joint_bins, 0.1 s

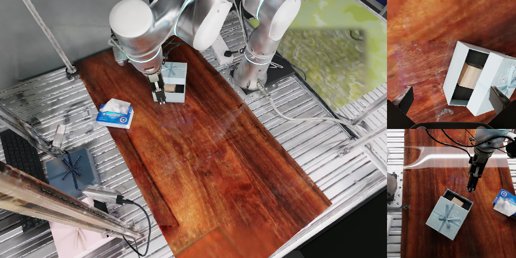R joints 10 -12 5 124 -13 33 37, 452 -40 155, -15 -22 -96, -21 -95 25, 96. Camera 610 508 893, -23 -39 -89, -88 47 3

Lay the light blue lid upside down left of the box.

133 124 123 132 120 123 145 255
